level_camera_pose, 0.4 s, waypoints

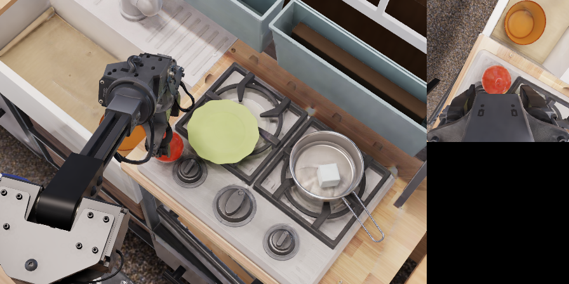R -63 775 358, 0 100 1, 17 -1 99, 55. Camera 848, 0 92 40, 100 0 0
R484694339500600501517499599055

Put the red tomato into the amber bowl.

R485704339500600500516500599056
